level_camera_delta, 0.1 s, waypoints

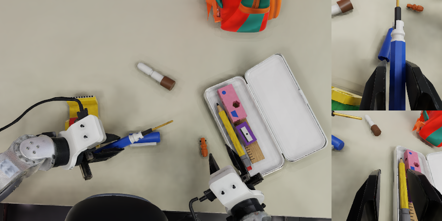R 98 836 161, -32 32 89, 83 -36 43, 26. L -91 859 185, 80 56 22, 33 -10 -94, 16. Camera 913, 0 96 28, 100 0 0

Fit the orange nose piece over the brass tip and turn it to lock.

R486531480467535524501 L500500500499499500484
